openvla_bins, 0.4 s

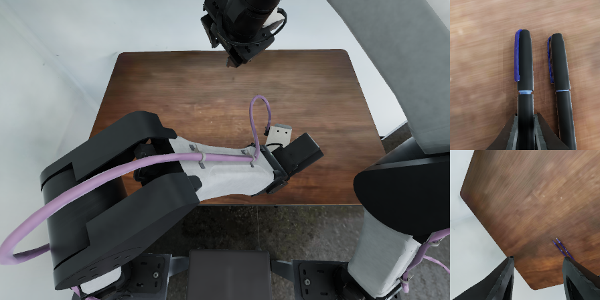R -2 -184 384, -29 7 95, 63 77 14, 39. L 129 19 581, 19 -17 97, 97 21 -15, 12. Camera 555, -3 -44 -90

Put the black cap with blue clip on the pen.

128 128 128 128 128 128 114 128 128 128 128 128 129 0
